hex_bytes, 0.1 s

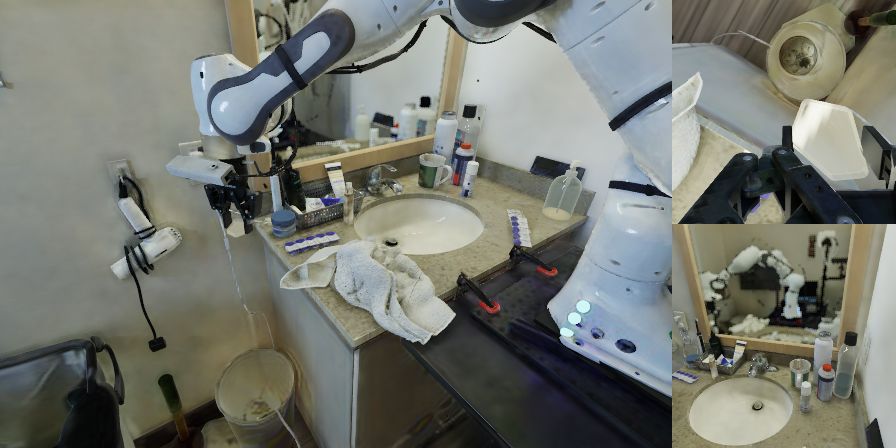R -225 381 638, -1 100 -3, -90 1 43, 54. Camera 498, 0 51 86, 100 0 0

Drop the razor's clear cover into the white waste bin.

80F8218928097FC7FED5D
